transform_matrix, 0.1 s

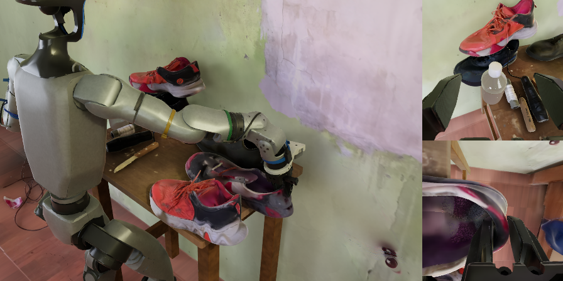R 280 -417 78, 27 -12 -96, 6 -99 14, 17. L 230 269 212, 87 -40 -29, -40 -91 7, 82. Camera -494 -844 785, 64 54 -54, 65 -76 0
right matrix: 0.962 0.059 0.268 0.280 0.093 -0.989 -0.119 -0.417 0.258 0.139 -0.956 0.078; gripper: 0.017
left matrix: 0.290 -0.400 0.869 0.230 -0.051 -0.914 -0.403 0.269 0.956 0.073 -0.286 0.212; gripper: 0.082

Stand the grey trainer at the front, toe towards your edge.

right matrix: 0.964 0.055 0.262 0.277 0.087 -0.990 -0.113 -0.417 0.253 0.131 -0.959 0.095; gripper: 0.000
left matrix: 0.290 -0.401 0.869 0.230 -0.051 -0.913 -0.404 0.269 0.956 0.072 -0.285 0.212
